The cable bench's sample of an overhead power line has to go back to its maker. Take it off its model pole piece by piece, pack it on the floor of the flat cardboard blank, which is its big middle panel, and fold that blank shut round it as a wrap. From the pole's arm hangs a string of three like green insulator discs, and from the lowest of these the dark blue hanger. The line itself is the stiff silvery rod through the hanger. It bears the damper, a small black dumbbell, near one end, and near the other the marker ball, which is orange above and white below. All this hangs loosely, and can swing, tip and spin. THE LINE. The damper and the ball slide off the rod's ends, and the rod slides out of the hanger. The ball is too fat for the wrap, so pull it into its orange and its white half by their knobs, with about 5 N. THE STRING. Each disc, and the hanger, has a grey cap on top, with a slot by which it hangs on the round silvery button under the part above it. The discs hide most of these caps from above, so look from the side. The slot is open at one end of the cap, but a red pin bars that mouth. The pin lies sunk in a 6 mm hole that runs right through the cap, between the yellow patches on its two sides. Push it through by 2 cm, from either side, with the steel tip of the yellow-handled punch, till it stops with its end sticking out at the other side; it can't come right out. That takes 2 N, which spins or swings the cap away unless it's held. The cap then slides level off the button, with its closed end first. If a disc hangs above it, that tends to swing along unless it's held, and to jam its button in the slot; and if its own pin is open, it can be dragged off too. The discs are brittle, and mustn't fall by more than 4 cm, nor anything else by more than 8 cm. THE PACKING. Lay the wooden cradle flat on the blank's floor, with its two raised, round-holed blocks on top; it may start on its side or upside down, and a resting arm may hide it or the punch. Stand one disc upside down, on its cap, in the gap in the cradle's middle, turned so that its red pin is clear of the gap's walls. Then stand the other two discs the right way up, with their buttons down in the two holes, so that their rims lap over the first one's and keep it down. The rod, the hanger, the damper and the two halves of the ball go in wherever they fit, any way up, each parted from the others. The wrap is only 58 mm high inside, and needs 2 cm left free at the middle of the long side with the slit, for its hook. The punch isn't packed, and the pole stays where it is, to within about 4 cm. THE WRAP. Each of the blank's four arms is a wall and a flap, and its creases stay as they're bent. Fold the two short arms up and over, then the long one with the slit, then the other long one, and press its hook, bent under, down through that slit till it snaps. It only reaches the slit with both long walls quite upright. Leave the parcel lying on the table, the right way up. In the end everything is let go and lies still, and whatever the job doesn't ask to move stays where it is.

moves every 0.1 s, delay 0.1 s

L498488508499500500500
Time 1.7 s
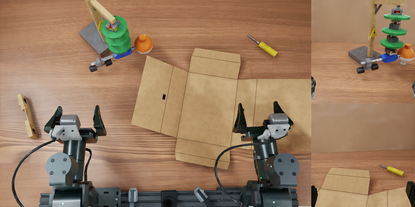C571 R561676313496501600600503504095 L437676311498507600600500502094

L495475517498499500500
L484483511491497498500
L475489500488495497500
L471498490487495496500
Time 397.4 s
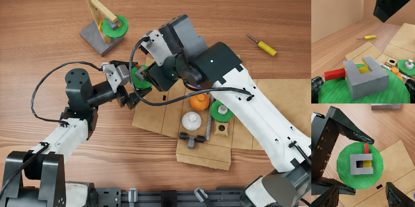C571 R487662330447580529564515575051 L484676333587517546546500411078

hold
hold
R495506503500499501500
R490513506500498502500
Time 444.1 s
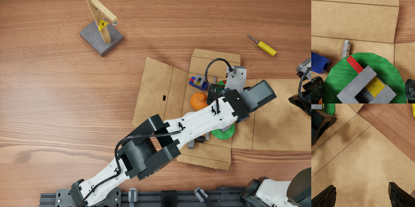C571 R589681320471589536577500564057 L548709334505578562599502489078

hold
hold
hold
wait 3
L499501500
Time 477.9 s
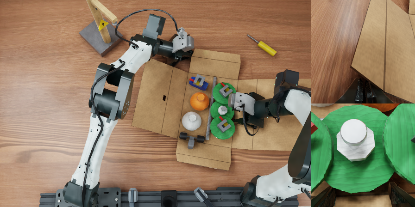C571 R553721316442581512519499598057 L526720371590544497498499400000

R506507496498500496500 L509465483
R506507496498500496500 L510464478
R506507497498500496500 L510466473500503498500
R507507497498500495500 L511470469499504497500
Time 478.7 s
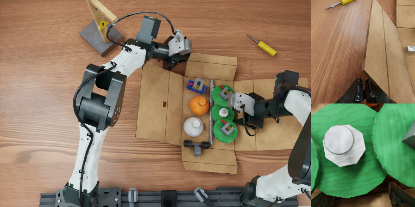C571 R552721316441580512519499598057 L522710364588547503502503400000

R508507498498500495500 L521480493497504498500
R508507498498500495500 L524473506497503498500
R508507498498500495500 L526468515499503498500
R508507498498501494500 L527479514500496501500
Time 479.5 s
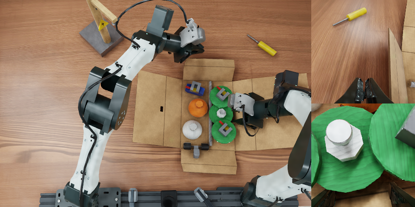C571 R552721316441580512518498598057 L532703367586550507509499400000

R509507498497501494500 L517494506496473513500
R509507498497501494500 L516494505497474513500
R509507498497501494500 L512494507498476511500
R509507498497501494500 L508493508499478510500
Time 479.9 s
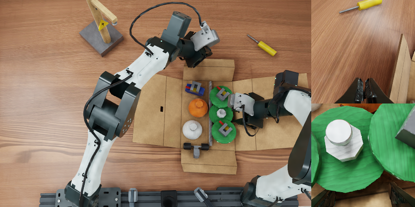C571 R552721316441580512518498598057 L537705366578560520528496404000

R509507498497501494500 L505492507500484507500
R509507498497501494500 L507491505501486506500
R509507498497501494500 L510490503501487506500
R509507498497501494500 L513489502501486506500
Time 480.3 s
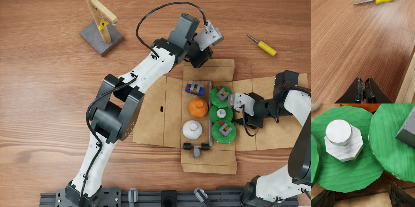C571 R552721316441580512518498598057 L538706368567568531545496411000

R509507498497501494500 L515489502501487506500
R509507498497501494500 L511489503502490504500
R509507498497501494500 L506491507503492503500
R509507498497501494500 L502495507503494502500
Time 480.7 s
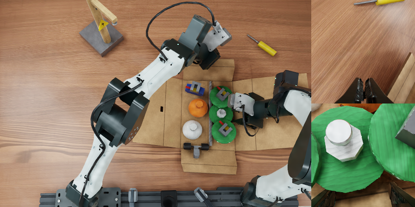C571 R552721316441580512518498598057 L542705366561571535552497415000

R509507498497501494500 L501494508503495502500
R509507498497501494500 L502494506503496501500
R509507498497501494500 L502494506503497501500
R509507498497501494500 L503494506503497501500
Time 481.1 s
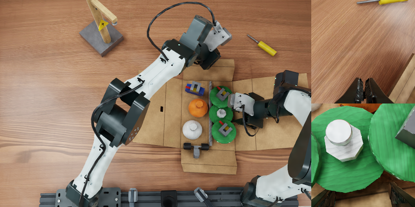C571 R552721316441580512518498598057 L542705366559572536554498416000

R509507498497501494500 L503494505503498501500
R509507498497501494500 L503494506503498501500
R509507498497501494500 L503494505503498501500
R509507498497501494500 L503494505503498501500
R509507498497501494500 L503494505503498501500
R509507498497501494500 L503495505503498501500
R509507498497501494500 L503494505503498501500
R509507498497501494500 L502496505503498501500
R509507498497501494500 L502497504502498501500
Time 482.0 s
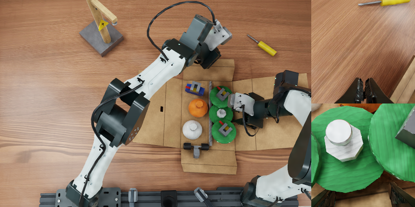C571 R552721316441580512518498598057 L542704367559571537555498416000

R509507498497501494500 L502497503
R509507498497501494500 L503497503
R509507498497501495500 L502497503
R509507498497501494500 L502497503
R509507498497501494500 L502496503
R509507498497501494500 L502496503
R509507498497501494500 L503497503
R509507498497501494500 L503497503
R509507498497501494500 L502497503
R509507498497501494500 L500502496502495501500
R509507498497501494500 L497508488502491501500
R509507498497501494500 L492514479500488501500
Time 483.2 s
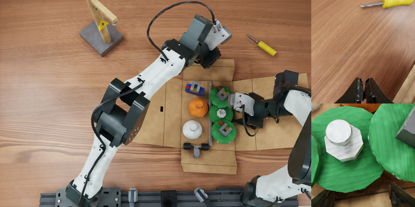C571 R552721316441580512518498598057 L542704368559571539556499417000

R509507498497501495500 L492512473499487502500
R509507498497501495500 L492514469497491503500
R509507498497501494500 L491516468496494504500
R509507498497501494500 L493519473495497504500
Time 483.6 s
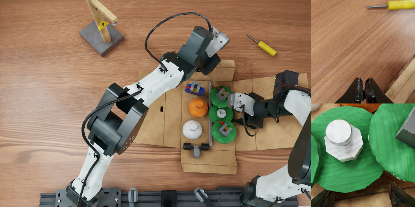C571 R552721316441580512518498598057 L540703363556567549565502424000

R509507498497501495500 L493520474494498505500
R509507498497501495500 L492521475494499505500
R509507498497501494500 L492520474494499505500
R509507498497501494500 L493522479494499506500
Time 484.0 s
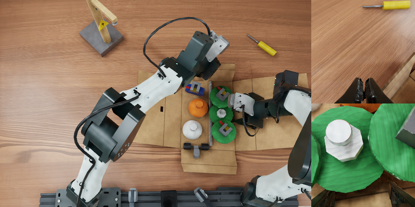C571 R552721316441580512518498598057 L539701359556566550566501425000

R509507498497501495500 L492522481495499506500
R509507498497501495500 L492521481495499506500
R509507498497501494500 L492520479495499506500
R509507498497501494500 L492519481495499506500
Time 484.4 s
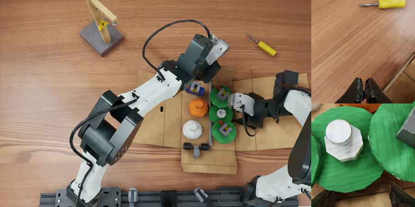C571 R552721316441580512518498598057 L539700356557566549566500424000

R509507498497501495500 L492519482495499506500
R509507498497501494500 L492519485496499506500
R509507498497501494500 L492520486496499506500
R509507498497501495500 L492520488496499506500
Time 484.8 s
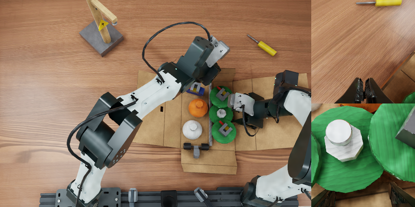C571 R552721316441580512518498598057 L539700354557567548565500424000

R509507498497501495500 L492520489496499506500
R509507498497501494500 L492520489496499505500
R509507498497501494500 L492520489496499505500
R509507498497501494500 L492520490496498506500
R509507498497501495500 L492520490496498506500
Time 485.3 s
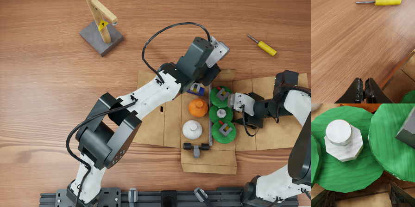C571 R552721316441580512518498598057 L539700353557567548565500424000

R509507498497501495500 L493520490496498506500
R509507498497501494500 L493520490496499505500
R509507498497501494500 L493519490496499505500
R509507498497501495500 L493520490496499506500
R509507498497501495500 L493520490496499506500
R509507498497501494500 L500500500500500500500
R509507498497501494500
R509507498497501495500
R509507498497502495500 L501501498
R509507498497501494500 L499507495499500502500
R509507498497501494500 L496516491497499505500
R509507498497501495500 L493521490496498506500
R509507498497501495500 L492520491496498506500
R509507498497501495500 L493520490496499506500
R509507498497501495500 L493519491496499505500
R509507498497501494500 L493519491497499505500
R509507498497501494500 L493519491496499505500
R509507498497502495500 L493520490496499506500
R509507498497502495500 L493520490496499506500
R509507498497502495500 L493519491497499505500
R509507498497501494500 L493519491497499505500
R509507497497501495500 L493520490496499506500
R509507498497502495500 L493520490496499506500
R509507498497501495500 L493520490496499505500
R508507497497501495500 L493519491497499505500
R509507498497501494500 L493520490496499506500
R509507498497501495500 L500500500500500500500
R509507498497502495500
R509507498497502495500
R509507498497501495500
R509507497497501495500 L498506497499499502500
R509507498497501495500 L494516492497499505500
R508507498497501495500 L492521490496498506500
R508507498497501494500 L492520491496498506500
R509507498497501495500 L493520490496499506500
R509507498497502495500 L493519491496499505500
R509507498497502494500 L494519491497499505500
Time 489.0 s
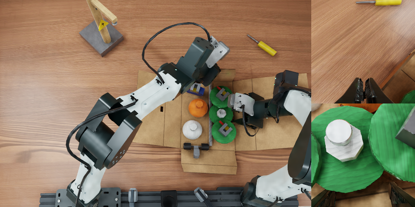C571 R552721316441580512518498598057 L538700353556567549565500424000

R509507497497501495500 L493519491496499505500
R509507498497502495500 L493520490496499505500
R509507498497502494500 L493520490496499505500
R508507497497501495500 L493520490496499505500
R509507498497502495500 L493520490496499505500
R509507498497502495500 L493520490496499505500
R509507497497502495500 L493519492496499505500
R509507498497501495500 L494518495497499504500
R508507498497501495500 L494517496497499504500
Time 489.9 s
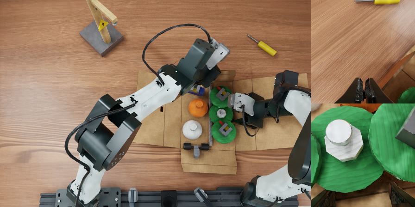C571 R552721316441580512518498598057 L538700352556567549565500424000

R508507498497501494500 L494517496497499504500
R509507498497502494500 L494518497497499504500
R509507498497502495500 L494518497497499504500
R509507497497502495500 L494518497497499504500
R509507498497502495500 L494517497497499504500
R509507497497501495500 L494517497497499504500
R509507497497501495500 L494517497497499504500
R508507498497501495500 L494517497497499504500
R508507498497501495500 L494521497496499504500
R509507498497502495500 L494524496496500504500
R509507498497502495500 L494526496495500505500
R509507497497502495500 L494526496495500505500
R509507497496501495500 L494526496495500505500
R508507498497501495500 L494525496495500505500
R508507498497501495500 L494525497495500504500
R509507498497502495500 L494521497496500504500
R509507498497502495500 L495516497497500503500
R509507497497502495500 L495517497497500503500
R509507498497501495500 L495517497497500503500
R508507498497501495500 L494517497497500503500
R508507498497501495500 L494517497497500503500
R509507498497502495500 L494517497496500503500
R509507498497502495500 L495517497497500503500
R509507498497502495500 L495517497497500503500
R509507498497501495500 L495517497497499503500
R509507498497502495500 L495517498497500503500
R509507498497501495500 L495517498497500503500
R508507497497501495500 L495517498497500503500
R508507498497501495500 L495517498497500503500
R509507498497502495500 L495517498497500503500
R509507498497502495500 L492516490497499503500
R509507497497502495500 L489516483497499503500
R509507497496501495500 L489516484497499504500
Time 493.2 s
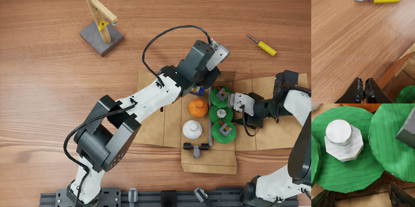C571 R552721316441580512518498598057 L538700350556567548565500424000

R508507497496501495500 L489513487497499503500
R508507498497501495500 L493502493
R509507498497502495500 L494497492
R509507498497502495500 L496496492
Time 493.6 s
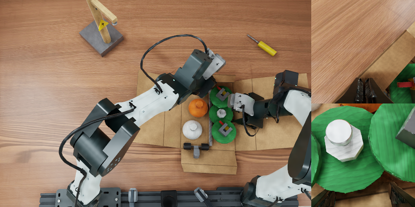C571 R552721316441580512518498598057 L534706344552572546566500425000

R509507498497502495500 L499493495
R509507498497502495500 L501494497
R509507497496502495500 L503495499502500498500
R509507497497501495500 L503498498
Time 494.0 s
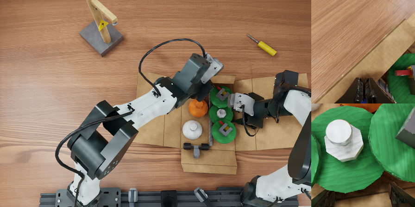C571 R552721316441580512518498598057 L533707342551573545566500425000

R509507498497501495500 L503498499
R508507498497501495500 L503498499
R508507498497501495500 L503498499
R509507498497502495500 L503498499
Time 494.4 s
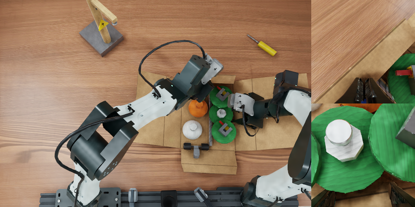C571 R552721316441580512518498598057 L533707342551572547566501425000

R509507498497502495500 L502498499
R509507497497502495500 L502498499
R509507497497502495500 L503498499
R509507497496502495500 L503498499
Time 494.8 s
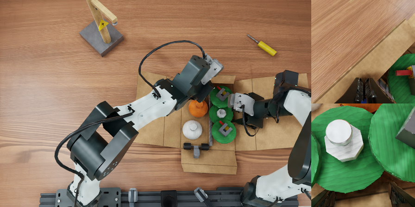C571 R552721316441580512518498598057 L533707342551572547567501425000

R508507497497501495500 L503498499
R508507497497501495500 L502498499
R509507498497502495500 L503498499
R509507498497502495500 L503498499
R509507497497502495500 L502498500
R508507497497501495500 L502498500
R508507497496501495500 L502480499
R509507498497502495500 L502463499
R509507498497502495500 L504444501502500497500
R509507497496502495500 L510426510506500494500
R509507497497501495500 L515423516509500490500
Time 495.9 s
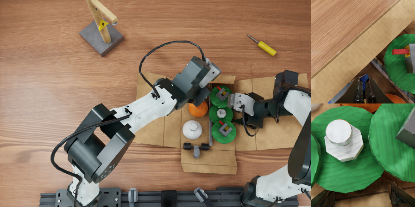C571 R552721316441580512518498598057 L529707337545580540567500425000

R509507498497502495500 L517431519512500488500
R508507498497502495500 L508452502510505489500
R508507497497501495500 L500468486508510490500
R509507497496502495500 L494474474507514490500
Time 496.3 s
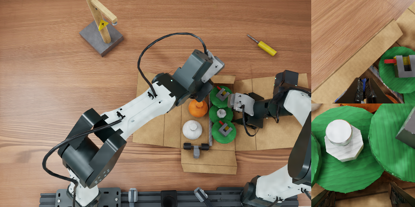C571 R552721316441580512518498598057 L530699337548577542566500425000

R509507498497502495500 L499473483507512491500
R509507498497502495500 L500474482508513491500
R509507497496502495500 L499477478508515490500
R509507498497502495500 L494481470507517491500
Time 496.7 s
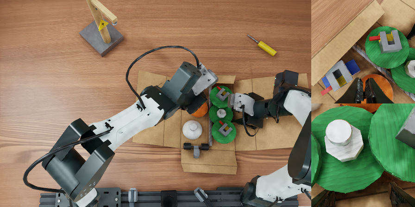C571 R552721316441580512518498598057 L526701327555575537558497419000

R509507498497501495500 L500476482507514491500
R508507498497501495500 L501476482508514491500
R508507498497501495500 L500478478509516490500
R509507498497502495500 L495482470508517491500
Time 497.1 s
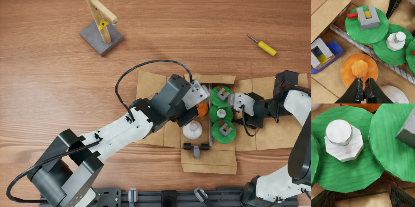C571 R552721316441580512518498598057 L522703317561573529547496412000

R509507498497502495500 L500479482508514491500
R509507497496502495500 L501479482508514490500
R509507497496502495500 L500481478508516490500
R509507498497502495500 L495484470507518490500
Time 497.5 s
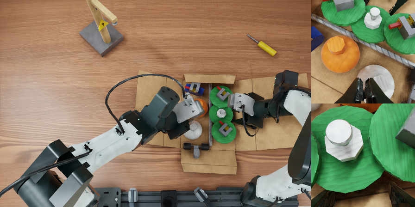C571 R552721316441580512518498598057 L518706306566572522536495407000

R509507498497502495500 L501480482508514491500
R508507498497501495500 L502480482508514490500
R508507497496501495500 L500482479508515490500
R509507498497502495500 L496486470507517490500
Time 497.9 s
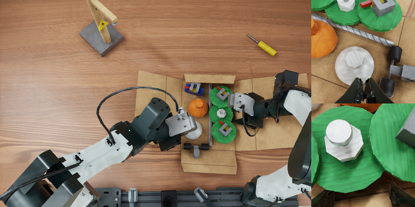C571 R552721316441580512518498598057 L513708296570570513525494403000

R509507498497502495500 L501483482508514490500
R509507497496502495500 L502483482508514489500
R509507498497502495500 L500485477508516489500
R509507498497502495500 L496488469507518489500
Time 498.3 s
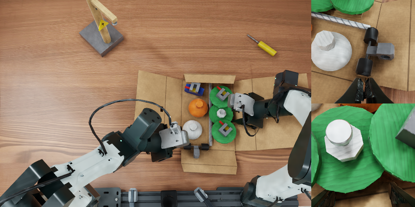C571 R552721316441580512518498598057 L509711287573568505513493401000

R509507497496502495500 L502484481507514490500
R508507498497501495500 L503484480508515489500
R508507498497501495500 L502486478508515489500
R509507498497502495500 L500489475507516489500
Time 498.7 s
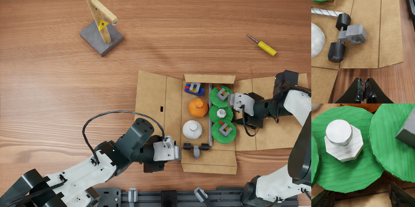C571 R552721316441580512518498598057 L505713277575566496501493400000

R509507498497502495500 L502487481507514490500
R509507497496502495500 L506489490507511490500
R509507497496502495500 L509492497507508490500
R509507498497502495500 L509495500506507492500
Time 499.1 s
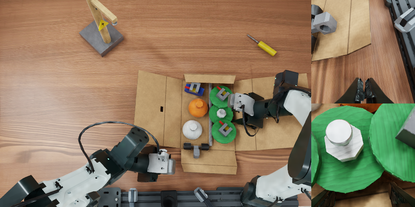C571 R552721316441580512518498598057 L502715269577563490491495401000

R509507498497502495500 L508498500504506494500
R508507497496501495500 L509495501504505493500
R508507497496501495500 L509494502504505493500
R509507498497502495500 L509494502504504493500
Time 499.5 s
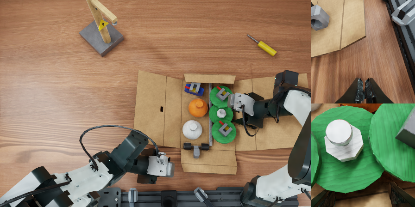C571 R552721316441580512518498598057 L502719268577562488488496401000

R509507498497502495500 L510494503504504493500
R509507498496502495500 L509493503504504494500
R509507497496502495500 L510491504504504494500
R509507498497502495500 L511487505505504493500
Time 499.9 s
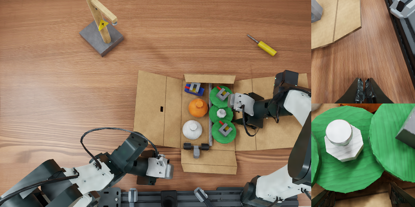C571 R552721316441580512518498598057 L501721267577562487487495401000

R509507498497502495500 L511487506505503493500
R509507497496502495500 L510487506505503494500
R509507497496502495500 L510487506504503494500
R509507498497501495500 L511486507504503494500
